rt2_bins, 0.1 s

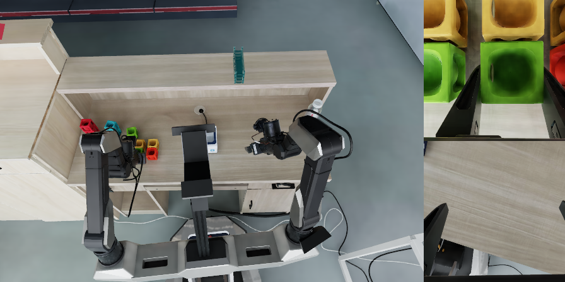R 326 -256 140, 54 18 -82, 22 -97 -6, 106. L 400 283 23, 65 -6 -76, -9 -100 0, 44. Camera -190 -30 1108, 50 -3 -87, -10 -99 -2

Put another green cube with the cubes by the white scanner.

0 128 128 128 128 128 128 0 128 128 128 128 128 128 176
